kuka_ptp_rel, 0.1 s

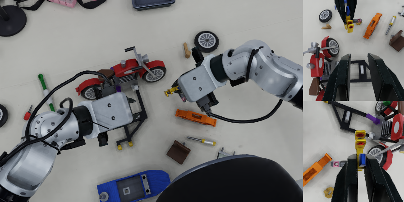R joints -52 -63 43 -13 17 15 56, 290 -65 112, 16 65 -75, 89 23 39, 8. L joints -46 68 -31 -30 -38 30 -46, 257 39 155, 18 -79 -59, -96 0 -28, 22. Camera 76 54 684, 33 -10 -94, -28 -96 0

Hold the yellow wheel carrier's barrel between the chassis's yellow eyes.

R: PTP_REL {A1 0.67, A2 0.55, A3 -0.89, A4 -1.91, A5 1.95, A6 2.64, A7 -1.68}
R: GRIP(0.0)
L: PTP_REL {A1 0.00, A2 -0.01, A3 0.00, A4 0.00, A5 0.00, A6 0.06, A7 0.00}
L: GRIP(22.5)
